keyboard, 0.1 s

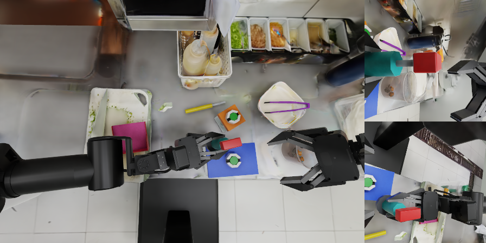R 209 390 -32, -69 71 -18, -25 0 97, 75. L 111 497 7, 95 21 23, 23 2 -97, 30. Camera 707, 1 99 14, 100 -1 0

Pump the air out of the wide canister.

L> d2 r1 x11
